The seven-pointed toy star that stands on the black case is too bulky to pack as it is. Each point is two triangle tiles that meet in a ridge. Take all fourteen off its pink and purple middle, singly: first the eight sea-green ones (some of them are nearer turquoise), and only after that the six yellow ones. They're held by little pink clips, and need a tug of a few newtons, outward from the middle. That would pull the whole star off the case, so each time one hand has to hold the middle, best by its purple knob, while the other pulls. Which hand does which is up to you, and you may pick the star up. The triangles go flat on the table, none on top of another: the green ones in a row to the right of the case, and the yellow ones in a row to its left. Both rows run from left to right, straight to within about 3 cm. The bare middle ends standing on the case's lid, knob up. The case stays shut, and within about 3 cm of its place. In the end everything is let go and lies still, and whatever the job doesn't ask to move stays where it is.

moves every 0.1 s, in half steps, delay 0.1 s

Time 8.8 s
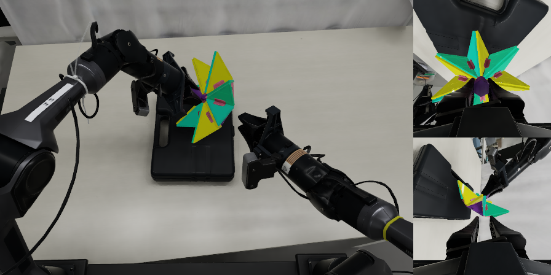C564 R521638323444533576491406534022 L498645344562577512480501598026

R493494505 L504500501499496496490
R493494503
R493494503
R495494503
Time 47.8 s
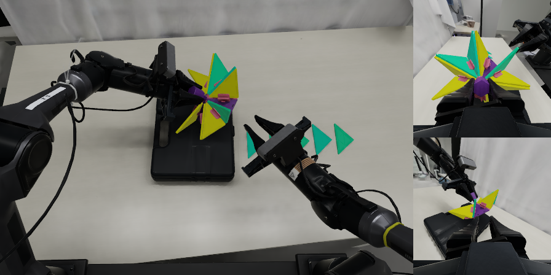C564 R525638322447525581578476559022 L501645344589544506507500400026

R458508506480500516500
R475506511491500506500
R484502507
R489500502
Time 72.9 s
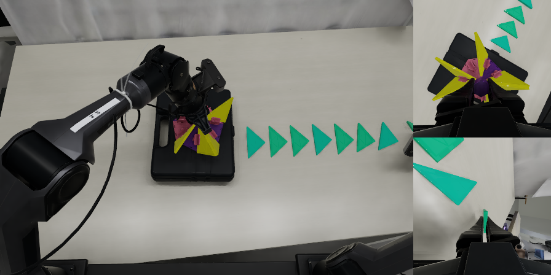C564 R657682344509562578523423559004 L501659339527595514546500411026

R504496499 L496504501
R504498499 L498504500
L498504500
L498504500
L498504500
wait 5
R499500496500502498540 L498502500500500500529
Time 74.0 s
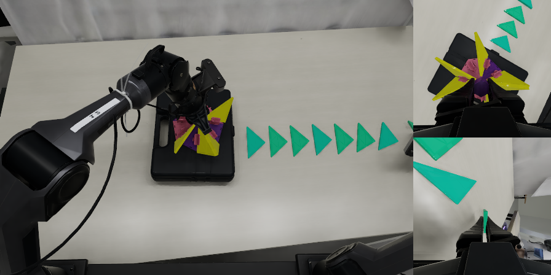C564 R658682344510562578523422559004 L501659339527595514546500411026

R499500496500502498540 L498500500500500500529
R497500477498500500536 L493482496500500500524
R492502458498500500516 L491460494498498498506
R491484453499502496500 L473432492507494495500
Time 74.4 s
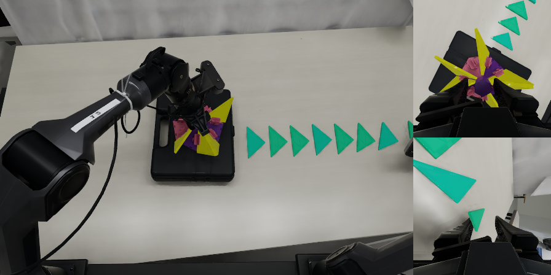C564 R658682343511561578523422558047 L500660339525596515545502411054

R488464459502500492500 L454410495515490495500
R488420510508506483500 L425406499532484494500
R489388555511512478500 L403416505546480493500
R473384603512520482500 L387426495557478489500
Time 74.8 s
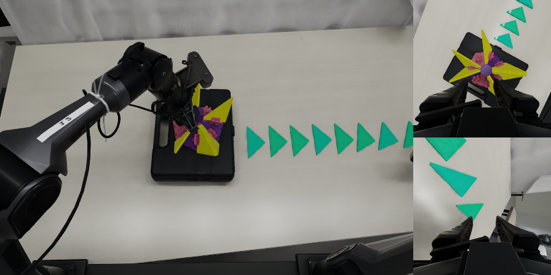C564 R659674339517559579520420556049 L491649338525593525548511413054

R457396632511526488500 L381430484566480487500
R431422637508530500511 L389436463567488483500
R414438630506530509511 L397442446567494481500
R391454613503528517505 L415456426566502479467
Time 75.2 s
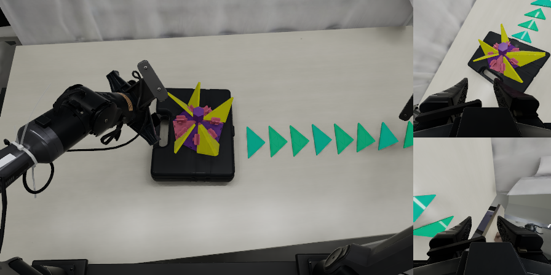C564 R651658360531554579520416550057 L470641332525578557554537425054

R376462597501526523500 L429470410564506478467
R358472577497522526500 L451482410553510478480
R346480563496520530500 L470488418543510478500
R338488543492516531500 L486486446530508482500
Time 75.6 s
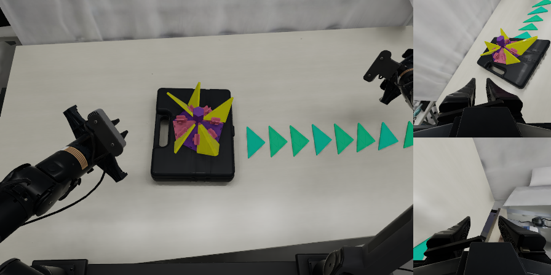C564 R630653377535557574535419547059 L458640317534554577554556437022

R333492529489512533500 L494484468519504486500
R330496512485508534500 L498482489509500487500
R326498503483504533500 L498482498504498491500
R327500489481500531500 L500484502502496492500
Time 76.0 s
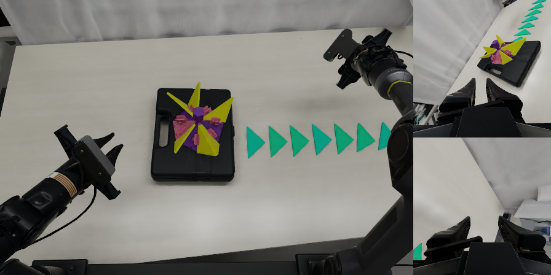C564 R602653383529568568552430549059 L457640311540544580554560440022

R325500479480498529500 L500486502502496492500
R327500467478496528500 L499488504502496492500
R327500459476494528500 L499488504500496492500
R329498447474492527500 L500488502500496492500
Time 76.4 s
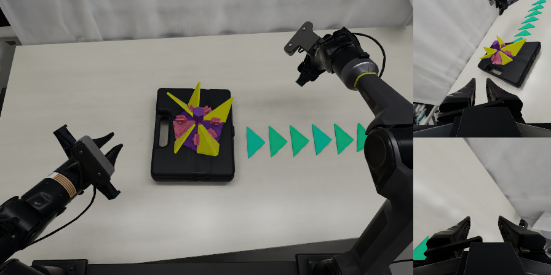C564 R573654380516579559561445557059 L457639311540544581554560441022

R331496437474490527500 L500492502499498494500
R336496426472488525500 L500494502
R339494418471488523500 L500496502
R345490409469486520500 L502496502
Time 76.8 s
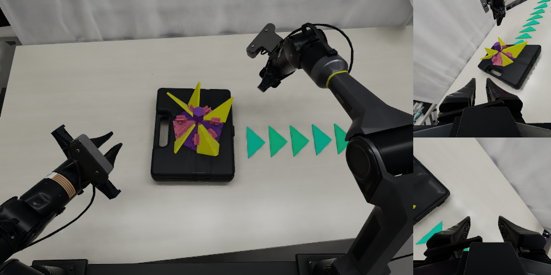C564 R542654369499589546564466569059 L456639311540543581557557441022

R349488402469484520500 L502496502
R356488393468482518500 L502494502
R360484386468480518500 L502496502
R378482387471480514500
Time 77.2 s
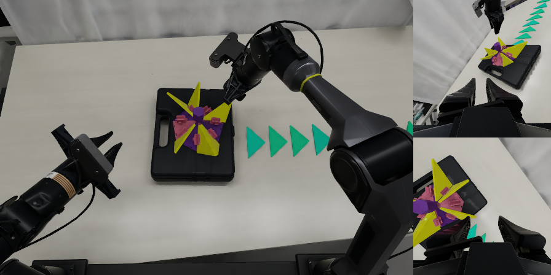C564 R521653355487594531560483578059 L457638311540543581557558441022

R395482393473482513500
R427484420480486508500
R451486441487490505500
R476488467493494503500
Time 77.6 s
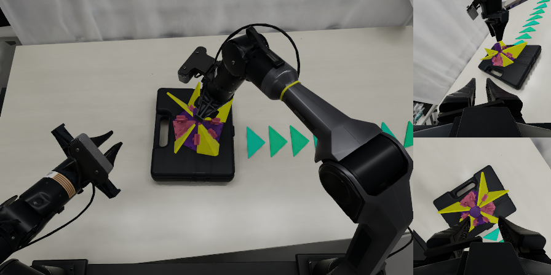C564 R504651340478596516553498585059 L457638311540543581557558441022

R491492482
R498494491
R499494494
R499494494
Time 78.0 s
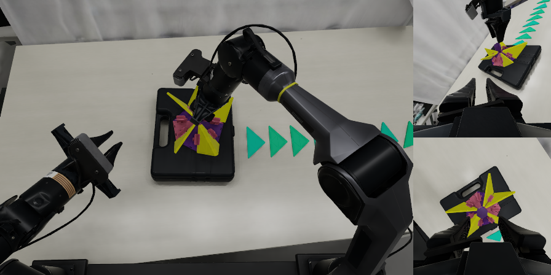C564 R502650338477596514552500586059 L457638311540543581557558441022

R499494494
R499494494
R499496496
hold
hold
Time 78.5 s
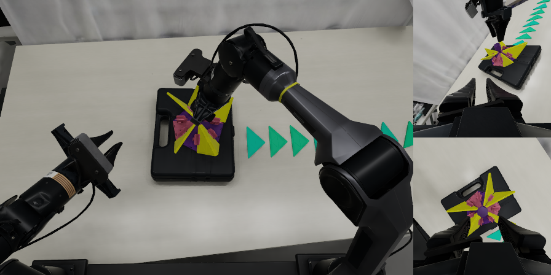C564 R502649337477596514552500586059 L457638311540543581557558441022

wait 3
R498506502502500502490
R493512503503500505490
R487530505503500505495
R482548509
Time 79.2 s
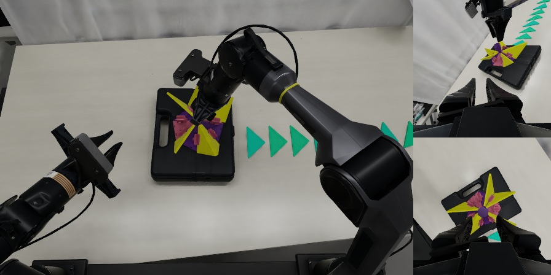C564 R502650337476596515552500586050 L457638311540543581557558441022

R480560510501500504490
R482570511500500502490
R486562509498500500494
R489548506
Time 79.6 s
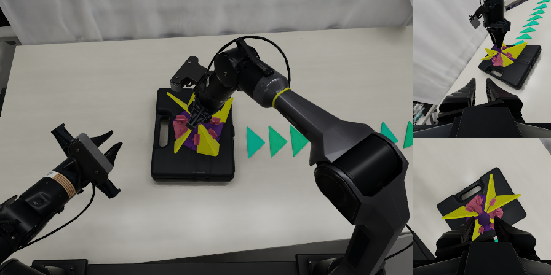C564 R499657339474595516552500585041 L457638311540543581557558441022

R493530503
R498520502
R500518500
R500518500
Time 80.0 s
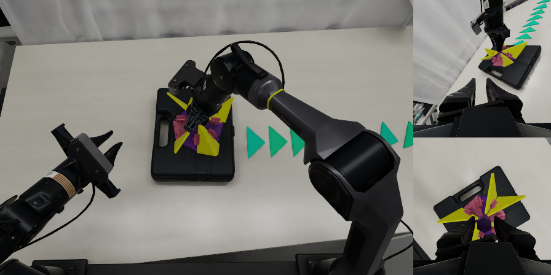C564 R498660339474595516552500585040 L457638311540543581557558441022

R500516500500498500460
R500516500500498500460
R500514500500498500475
R500514500500498500475
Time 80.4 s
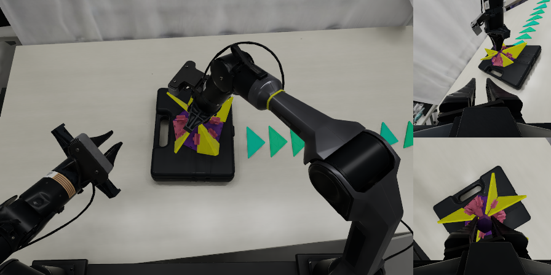C564 R498660339474595516552500585026 L457638311540543581557558441022

R500512500498500500475
R502502500
R502492500
R500468498
R501444496
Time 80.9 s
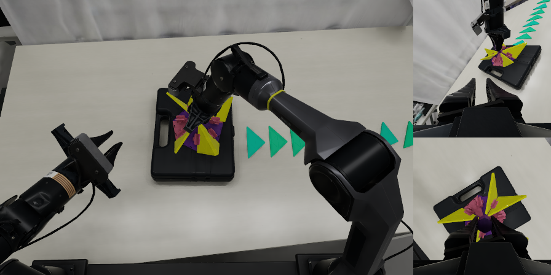C564 R498660339473595516552500586026 L457638311540543581557558441022

R503438496
R502434498
R502446502
R502454502
